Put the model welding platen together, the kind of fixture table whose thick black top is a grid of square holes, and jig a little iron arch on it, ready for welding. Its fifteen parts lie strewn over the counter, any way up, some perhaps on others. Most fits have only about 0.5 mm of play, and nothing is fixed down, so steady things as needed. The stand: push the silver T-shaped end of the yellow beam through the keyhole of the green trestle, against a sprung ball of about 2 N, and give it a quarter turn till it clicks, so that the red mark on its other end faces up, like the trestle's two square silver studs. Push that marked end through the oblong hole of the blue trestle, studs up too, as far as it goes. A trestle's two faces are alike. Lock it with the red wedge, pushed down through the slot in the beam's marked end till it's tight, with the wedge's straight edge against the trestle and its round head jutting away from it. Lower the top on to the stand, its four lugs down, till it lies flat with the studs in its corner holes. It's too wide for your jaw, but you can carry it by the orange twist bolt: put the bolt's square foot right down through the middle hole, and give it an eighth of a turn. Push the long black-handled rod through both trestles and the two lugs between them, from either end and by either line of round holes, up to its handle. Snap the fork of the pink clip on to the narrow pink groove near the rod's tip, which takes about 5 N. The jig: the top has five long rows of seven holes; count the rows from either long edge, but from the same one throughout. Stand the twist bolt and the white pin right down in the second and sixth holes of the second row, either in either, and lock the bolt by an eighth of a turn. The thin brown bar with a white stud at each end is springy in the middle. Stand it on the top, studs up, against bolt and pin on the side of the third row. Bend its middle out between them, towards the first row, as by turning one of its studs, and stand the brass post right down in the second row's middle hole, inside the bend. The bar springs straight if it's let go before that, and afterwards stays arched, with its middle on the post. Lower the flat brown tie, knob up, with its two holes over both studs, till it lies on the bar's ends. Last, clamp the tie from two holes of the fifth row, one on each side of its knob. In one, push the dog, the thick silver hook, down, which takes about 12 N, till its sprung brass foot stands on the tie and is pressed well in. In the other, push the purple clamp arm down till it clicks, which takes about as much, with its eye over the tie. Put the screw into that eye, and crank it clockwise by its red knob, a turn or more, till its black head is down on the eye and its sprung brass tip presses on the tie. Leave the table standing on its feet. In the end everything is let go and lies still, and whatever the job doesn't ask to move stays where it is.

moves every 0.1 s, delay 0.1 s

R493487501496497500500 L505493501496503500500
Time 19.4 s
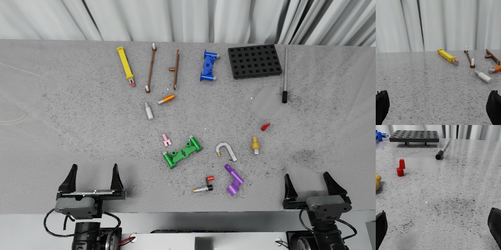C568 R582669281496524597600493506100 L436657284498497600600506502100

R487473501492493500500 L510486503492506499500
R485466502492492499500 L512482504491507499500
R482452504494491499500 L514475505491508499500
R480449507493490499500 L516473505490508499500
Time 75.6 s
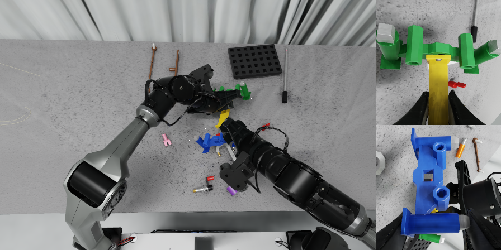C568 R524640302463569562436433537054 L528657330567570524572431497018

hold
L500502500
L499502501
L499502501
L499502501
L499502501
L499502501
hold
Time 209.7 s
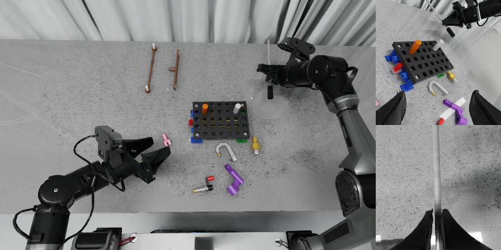C568 R560657353476585547594532489007 L482634292576532557563441450064

R461479478499496514495 L510488503492498491500
R467484480498497512495 L508489503494498493500
R467485478497497512495 L508489503494498493495
R466484476496496513495 L510488502494498492495
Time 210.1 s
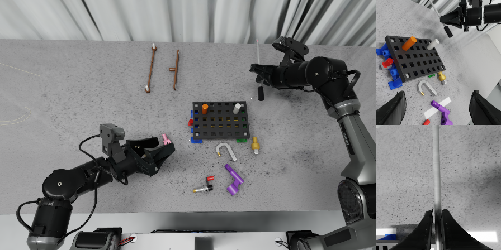C568 R551651349466582547590542492007 L484633293578532554558430458062

R461482473496495514495 L511487502492498491500
R468485478497496512495 L508488501494499493500
R468485476496496513495 L508488501494499493500
R467484474495496514495 L510488501493499493500
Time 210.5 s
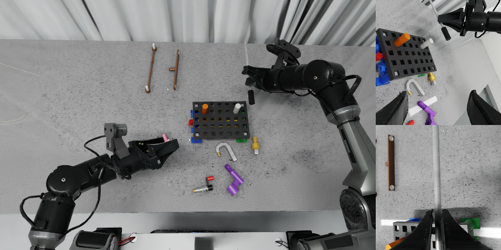C568 R541647343456578544586551495007 L487632294579531552552421467060

R463481470495495515495 L513488500492499492500
R469484475496496513495 L509488500494499494500
R469483473495495513495 L509488500494499494500
R468482471494495514495 L510488500493499493500
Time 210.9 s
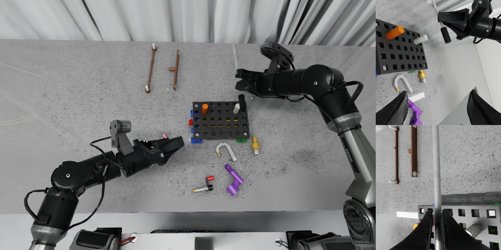C568 R533641337446573541580560498007 L491631294581531550546414477060

R465480467494494515495 L512487499491499492500
R471484472494495513495 L509488499494499494500
R471485471494494513495 L510488499494499494495
R469485468493493514495 L511488499494500494495
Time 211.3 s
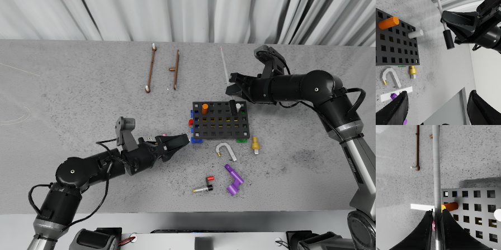C568 R525636329437568537573568500007 L494630294583530547540409488058

R466484463492492516495 L513487499492500493500
R471487469493493514495 L509487498494499494500
R474489471494493513495 L509487498494499494500
R477492473494493512495 L509487497495499495500
